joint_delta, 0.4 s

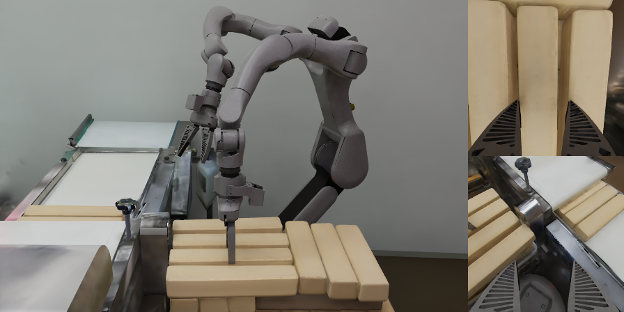R joints 43 -33 -117 -115 144 -25 -46, 524 39 255, 41 25 -87, 52 -85 0, 99. L joints -38 -3 -147 -72 23 -23 41, 524 436 95, 2 6 -100, 29 96 6, 89. Camera 977 1682 876, -33 -88 -34, -94 35 0

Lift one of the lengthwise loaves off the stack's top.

R500500500500500500500499 L502518501520511491540499
